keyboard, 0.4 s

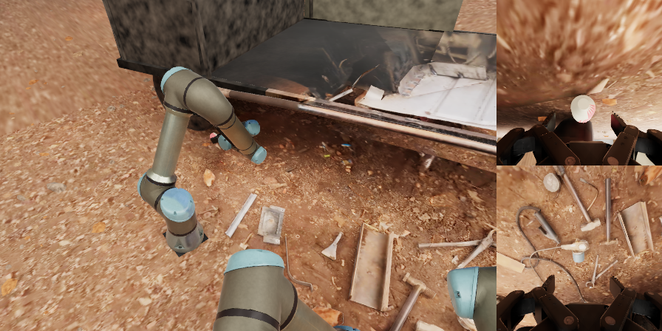R 578 679 286, 40 87 29, -60 1 80, 88. L -164 1060 1335, -60 59 55, -67 1 -74, 88. Camera 1103, 0 69 72, 100 0 0

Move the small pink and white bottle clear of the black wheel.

L> a10 f14 w9 x40
